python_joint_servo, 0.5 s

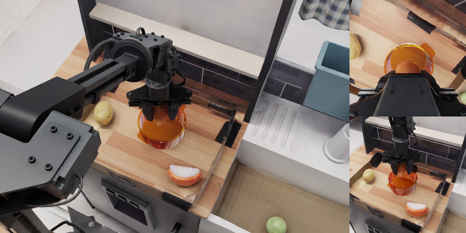R joints 4 4 31 1 54 -26, 273 19 211, 0 0 -100, 50 -87 0, 28. Camera 2 -149 751, 44 23 -87, 46 -89 0
arm.servo_j([0.069, 0.067, 0.541, 0.016, 0.940, -0.453])
arm.gripper.move(0.028)

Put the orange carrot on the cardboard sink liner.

arm.servo_j([-0.207, 0.050, 0.522, 0.019, 0.971, -0.831])
arm.gripper.move(0.000)
